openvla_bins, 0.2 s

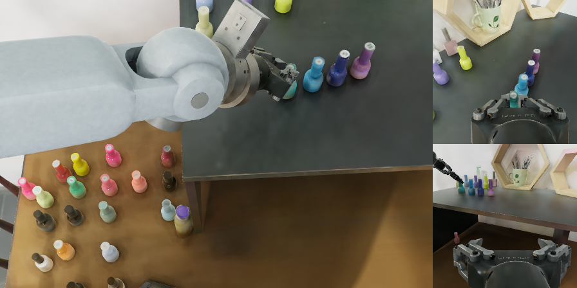R 445 118 714, -40 -64 65, 91 -38 18, 102. L 117 -115 764, 53 -15 84, 71 62 -34, 16. Camera 986, 0 -46 -89

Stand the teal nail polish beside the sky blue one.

128 128 128 128 128 128 255 128 128 129 128 128 128 0
